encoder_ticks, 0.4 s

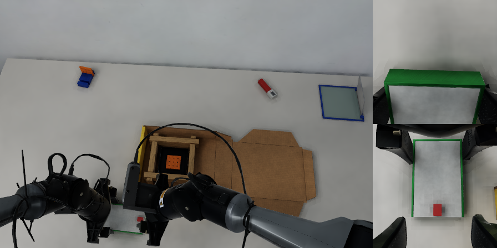R joints 61 98 -58 26 29 -48, 151 72 104, 1 50 -87, 100 -3 0, 49. L joints -30 87 -26 -21 29 -103, 154 167 18, -1 -18 -98, 100 -1 -1, 67. Camera 14 -31 821, 45 3 -89, 6 -100 0
2741,3158,1390,2340,2382,1506,49,1709,3036,1750,1809,2382,881,67

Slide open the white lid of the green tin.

2758,3240,1411,2422,2284,1437,30,1707,3036,1750,1812,2382,878,56
